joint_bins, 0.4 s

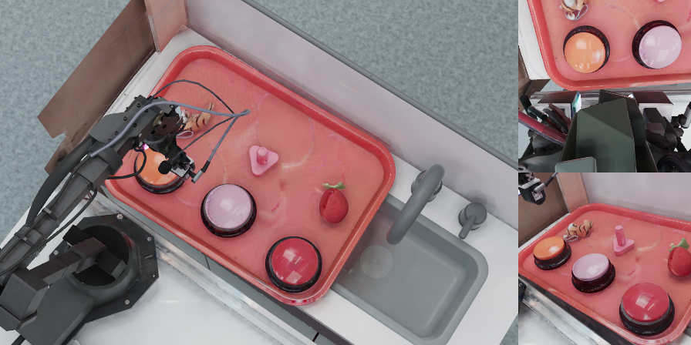R joints 4 -31 41 0 79 2, 161 12 185, 1 1 -100, 4 -100 -1, 42. Camera -36 -329 1341, 22 18 -96, 64 -77 0

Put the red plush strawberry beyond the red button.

150 121 129 128 134 155 255
